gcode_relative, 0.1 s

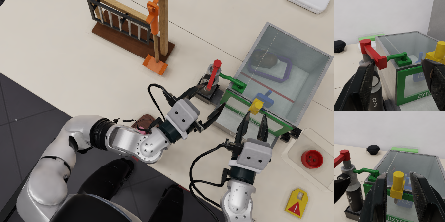R 356 -121 227, 97 26 -1, 26 -97 4, 27. L 357 -21 209, 95 -31 0, -31 -95 -1, 55. Camera 145 -36 849, 20 12 -97, 52 -85 0

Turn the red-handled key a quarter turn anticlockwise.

T1 G91 G1 X0.0 Y0.0 Z0.0 A0.0 B0.0 C0.0 S27.8
